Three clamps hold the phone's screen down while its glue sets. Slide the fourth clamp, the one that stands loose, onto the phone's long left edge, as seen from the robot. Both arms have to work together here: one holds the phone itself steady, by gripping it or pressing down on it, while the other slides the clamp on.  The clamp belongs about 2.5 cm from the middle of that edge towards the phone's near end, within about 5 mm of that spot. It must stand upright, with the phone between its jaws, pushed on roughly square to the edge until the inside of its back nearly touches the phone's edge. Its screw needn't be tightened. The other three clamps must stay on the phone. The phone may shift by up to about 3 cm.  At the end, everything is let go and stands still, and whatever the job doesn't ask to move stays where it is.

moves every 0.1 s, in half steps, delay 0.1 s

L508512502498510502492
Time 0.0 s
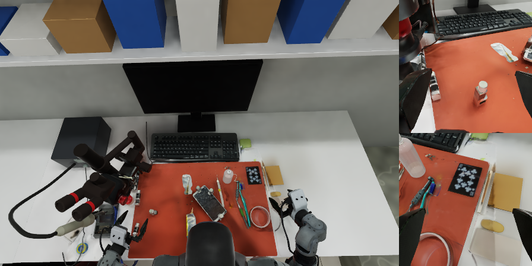C561 R574708293468559574594507534082e578703228 L435709274534529590594499465082e451717211

L518526504497518504492
L525550505493536505478
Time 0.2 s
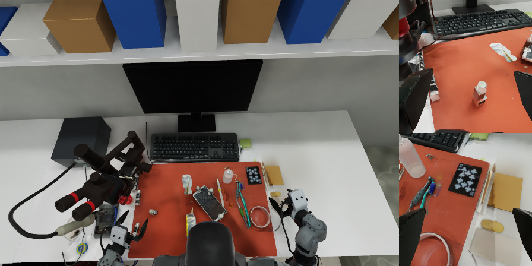C561 R574708293468559574594507534082e578703228 L436710274536529589593499462077e451717211

L529566508491546506482e477484491
L523568509490548508482e464478495
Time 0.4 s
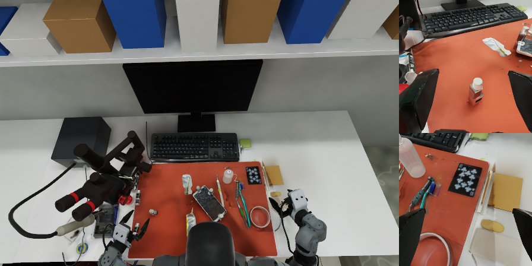C561 R574708293468559574594507534082e578703228 L438714275545531584588500453064e450717211

L521560508492544507491
L512540509498534502495
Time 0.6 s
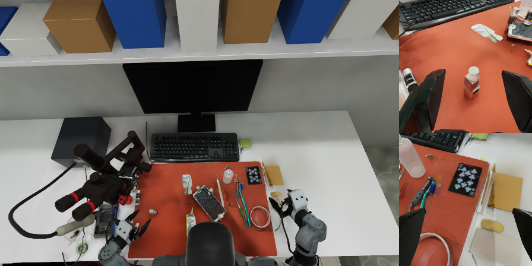C561 R574708293468559574594507534082e578703228 L439719275553535577582500443055e448715210

L505532505498524502500
L500518502498512502500e480486500
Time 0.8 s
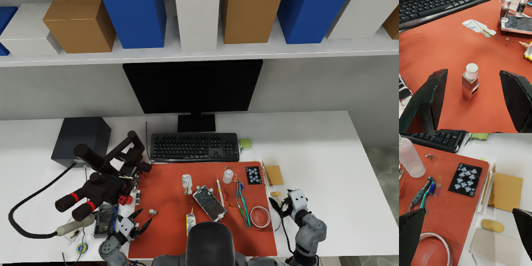C561 R574708293468559574594507534082e578703228 L441724276562536569574500433051e445715212

L500508500500506502500e485484493
hold
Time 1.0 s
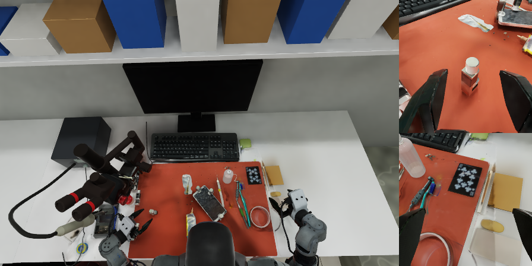C561 R574708293468559574594507534082e578703228 L440726276565538566572499431051e444714212

L502494502
L500494502
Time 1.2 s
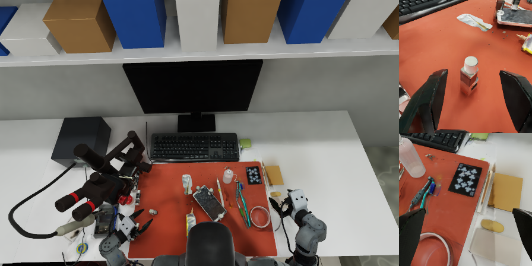C561 R574708293468559574594507534082e578703228 L441726276565538566572499430051e443713212

L498494502
L498496500
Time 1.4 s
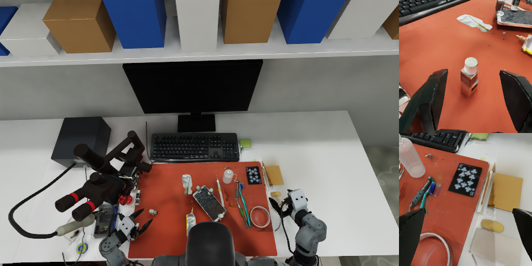C561 R574708293468559574594507534082e578703228 L441726276565537566571499430051e443713212

hold
hold
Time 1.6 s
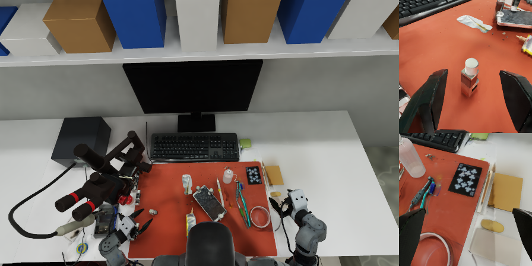C561 R574708293468559574594507534082e578703228 L441726276565537566571499430051e443713212

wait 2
L503504505
L507506508
L508510510
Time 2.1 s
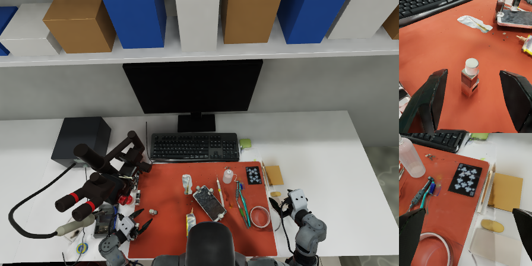C561 R574708293468559574594507534082e578703228 L441725276565537566571500430051e443713212

L510512510e488484489
L511510508498500502486e484478486
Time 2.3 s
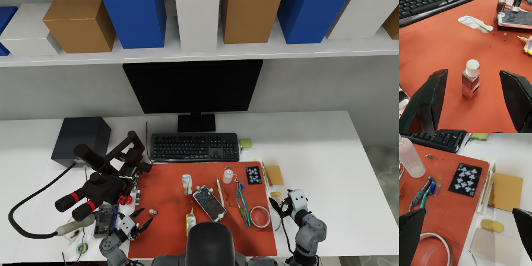C561 R574708293468559574594507534082e578703228 L441726277565537567572500430051e443713212

L512508509498502498486
L512504511503500496491
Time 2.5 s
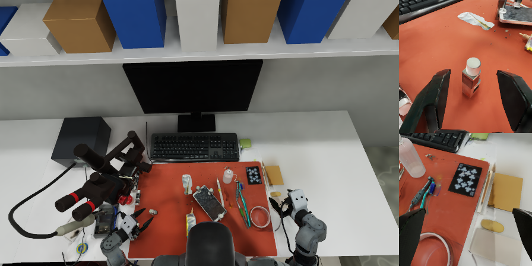C561 R574708293468559574594507534082e578703228 L442727278565538566572500430042e441711210

L510504510
L509506508e491488496
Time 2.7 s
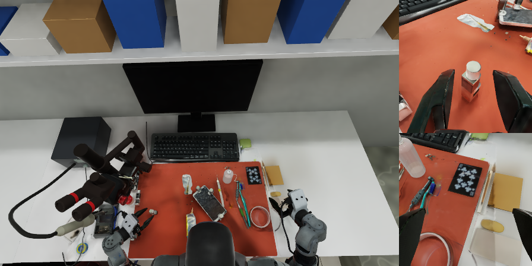C561 R574708293468559574594507534082e578703228 L442727278565537566572500430037e441711210

L509508508e489484496
L509506508
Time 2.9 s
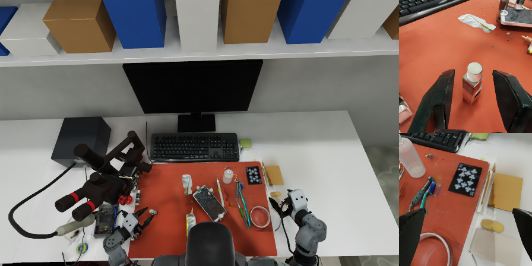C561 R574708293468559574594507534082e578703228 L443728279564537567572500430037e441711210

L508504510
L509506508
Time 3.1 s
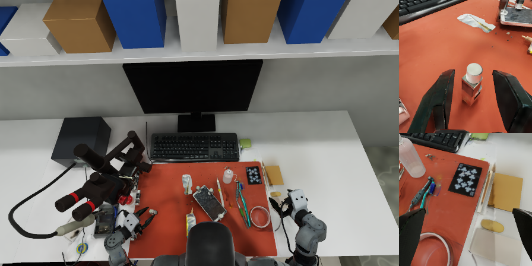C561 R574708293468559574594507534082e578703228 L443728280565537566572500430037e440709210

L509506508
L509506508
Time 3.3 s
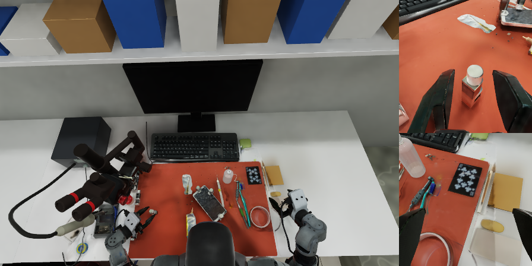C561 R574708293468559574594507534082e578703228 L444729280565537566572500430037e440709210

L507504506500500502464e494494501
L504504503498500502464e494494499
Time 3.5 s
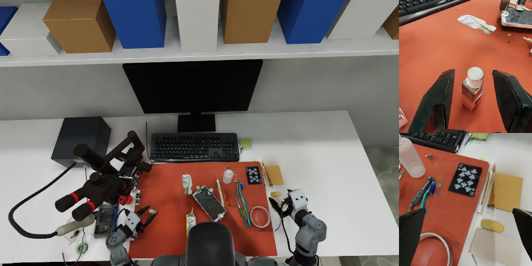C561 R574708293468559574594507534082e578703228 L444729281565537567572500430037e440709210

L504500501500502500477
L502502500500500498481
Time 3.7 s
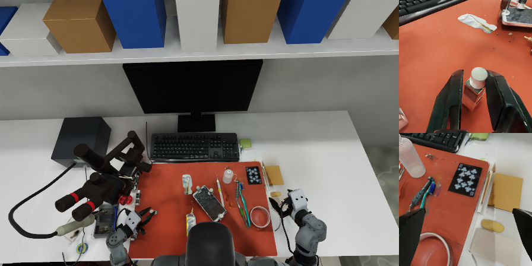C561 R574708293468559574594507534082e578703228 L445729281565538566572500430020e439709210

L502502500500500498482
L502502500500500500482
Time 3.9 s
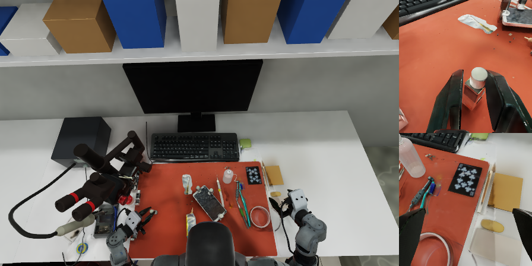C561 R574708293468559574594507534082e578703228 L445729281565537567572500430019e439709210

hold
hold
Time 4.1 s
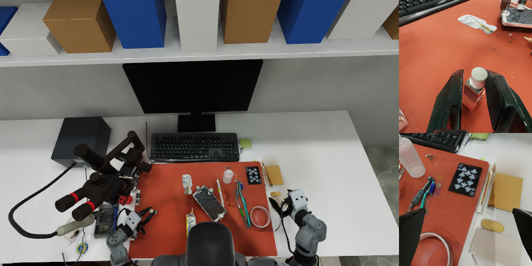C561 R574708293468559574594507534082e578703228 L445729281565537567572500430019e439709210

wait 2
R481502504500490500494 L500502498498500500514
R460504506500482498494 L500502498498500500509
R426506511501464496483 L503498496
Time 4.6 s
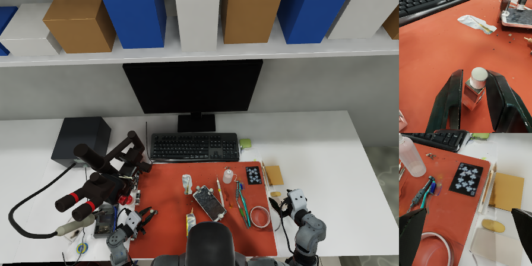C561 R574709293468560574593508535080e578703228 L445729281565537567572500430020e439709210

R401508512503452495486 L507492495500500500495
R392512510501444494479 L505492497500500500472
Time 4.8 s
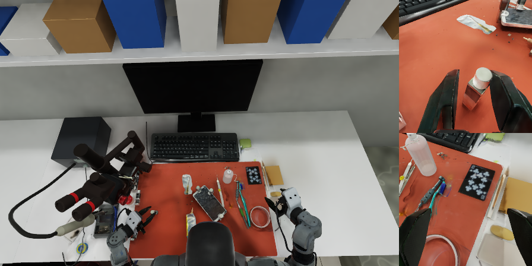C561 R569709293462560571590507542071e578703230 L445729281565537566571500430028e439709210

R391516505501442494486e503494523 L500492500502500500474
R394520500501442494480e505490524 L498492502502500500480
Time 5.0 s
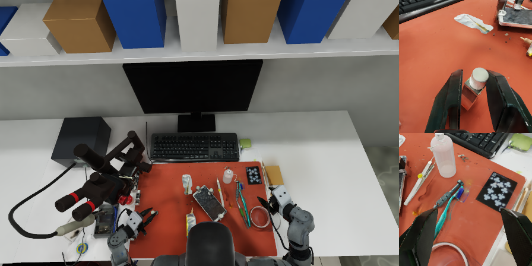C561 R558711295450560562580505559055e578704232 L446729280565538566571499430021e440709209

R395520496501442496486 L498490502502500500480
R401522495501444496479 L507482504502498500481
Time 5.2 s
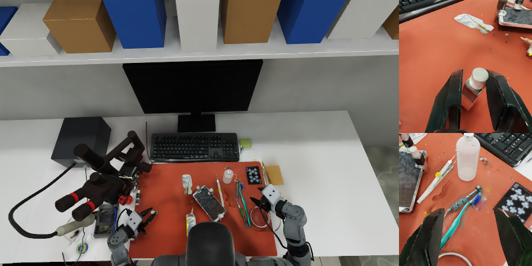C561 R549712295441561553569504572043e578703234 L446729280565538566571499430021e440708209

R408524493501444496486 L519476508
R415528488501444494480 L542476513504494501490
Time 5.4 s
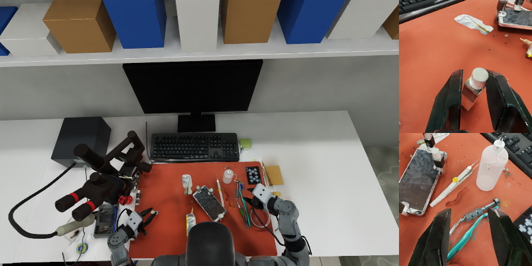C561 R540714294434562543556503583030e578703238 L447728280565538566572498430020e440708209

R421528487501444494486 L558482514502492500490
R428530485501444494484 L572488515502492500490
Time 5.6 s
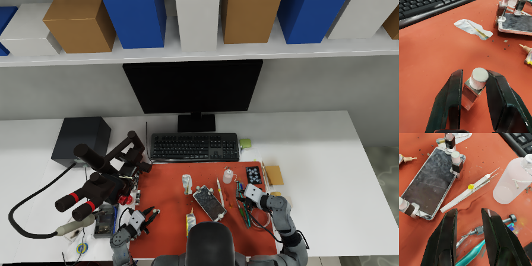C561 R532716293428562531542502591018e577703241 L450726282563538568573499432020e440708208

R433534486501444494490 L574492516502494500490
R440536485501444494492 L576498516500494500490
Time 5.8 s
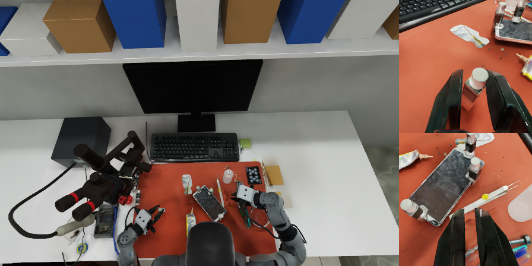C561 R526719292425563519526502597005e576702244 L456725283561537570575500434020e442709207

R442536484501444494500 L574504516500494500490
R454534486503450495500e487488542 L568506514500494500490
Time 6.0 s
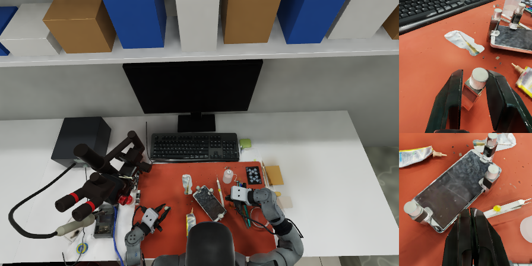C561 R522721291424564509514502599000e575702247 L461725284560537571576499435020e443709206

R462532488503456495500e488484538 L561508511500494500490e510508502
R473522490501468496500 L545508508e502504502
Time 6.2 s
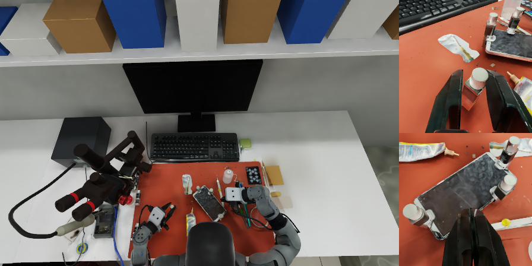C561 R517725290425566496495501600000e573702252 L468726286558537572578499438020e445711207

R477512491500476500500 L534508505
R486502497502486502500 L520506502
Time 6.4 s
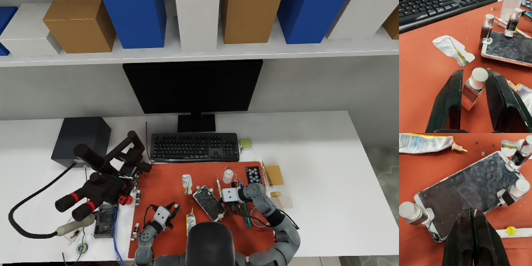C561 R515728289427567489487501599000e573701254 L471727286557538573579499439020e445711207

R493496503504492501500 L512500502
R497492505 L506498501
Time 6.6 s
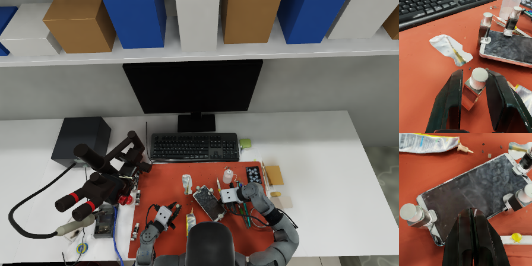C561 R514729288427567486483502599000e572701255 L472728286557538573579499439020e445712207

R495490505 L504496501
R496490507 L504496501
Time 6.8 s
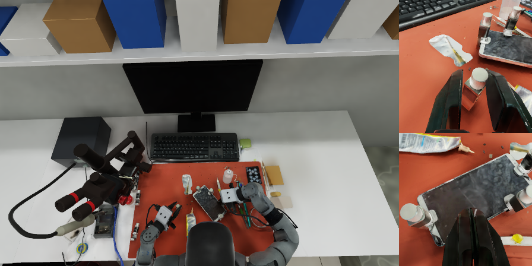C561 R514729288427567485482502598000e572701255 L472728287557538573579499439020e445712207

R496490507 L504496501
R497492505 L504496501
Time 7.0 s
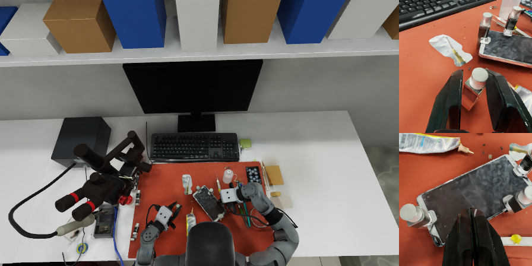C561 R514729288427567485482502598000e572701255 L473728286557538573579499439020e445712207

R497496504
R500496502
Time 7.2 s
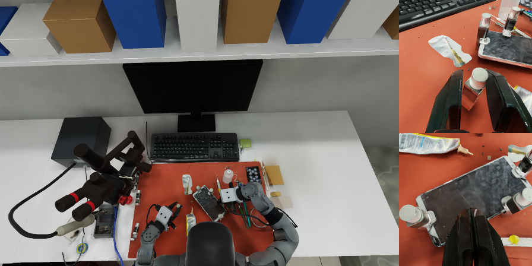C561 R514728288427567486482501598000e572701255 L473727286557538573579499438020e445712207

hold
hold
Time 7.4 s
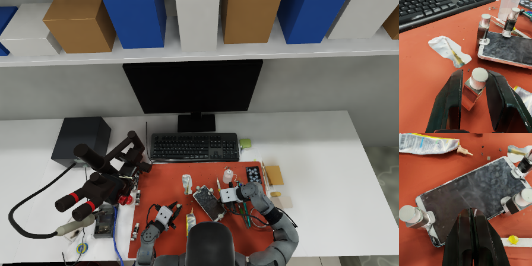C561 R514728288427567486482501598000e572701255 L473727287557538573579499438020e445712207

hold
hold
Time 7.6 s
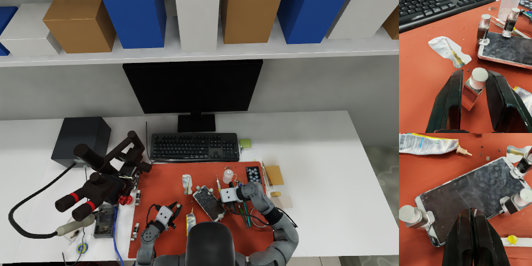C561 R514728288427567486482501598000e572701255 L473727287557538573579499438020e445712207

hold
L500508500495500493490
L500514500491500484490
L498518500491498486490
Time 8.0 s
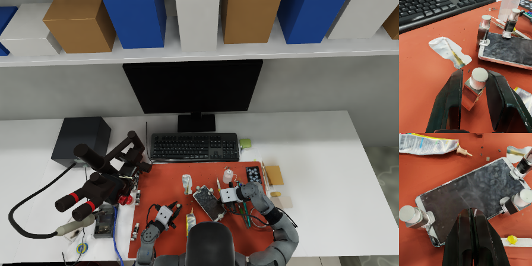C561 R514728288427567486482500598000e572701255 L473727287557537573579499438020e445712207

L500516498492500488490
Re507486504 L500510498495500495523
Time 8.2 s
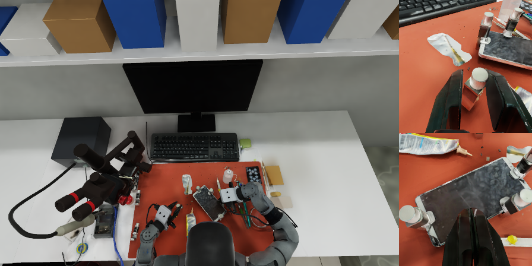C561 R514728288427567486482500598000e572700255 L473729287559537572579493439020e446713208

Re507486504 L500506498497500495523
R496502497 L500504498498500498519
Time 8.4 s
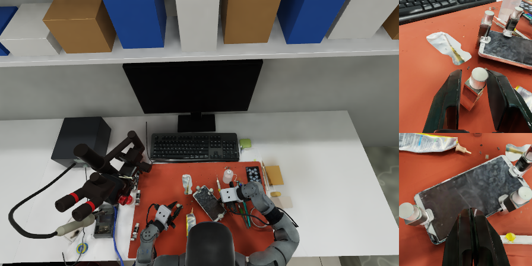C561 R514728289428568487482500598000e572700256 L473729287559537572579492439030e446713208

R495502497 L500504498
L500504498
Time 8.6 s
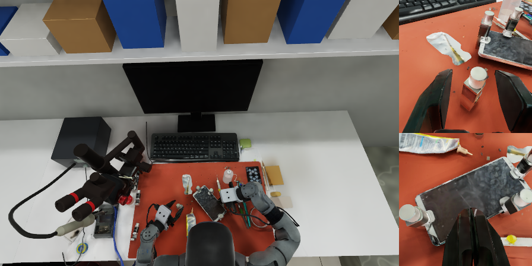C561 R514728288427567486481500598000e573699256 L473729287559536572579492439041e446713208

L500504498
L500504498
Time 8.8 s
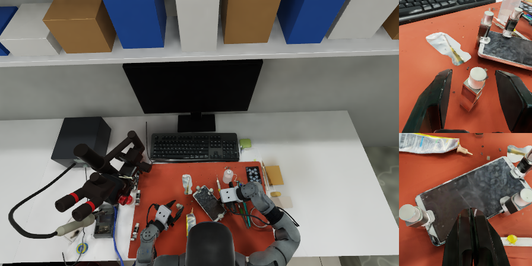C561 R514728288427567486481500598000e573699256 L473729287559536572579492439042e446713208

R496512499 L501504496498510500500
R494520499 L501504496500518500500
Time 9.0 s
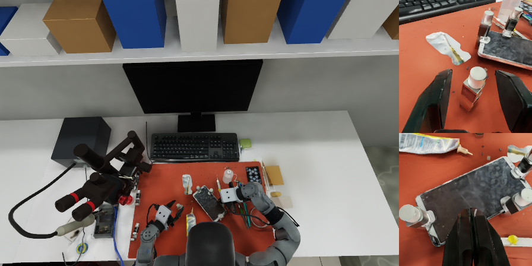C561 R514728288427567486481501598000e573699256 L473729287559536572579492439042e446713208

R493522496 L500502498502518502500
R496526497 L498500500504516503500
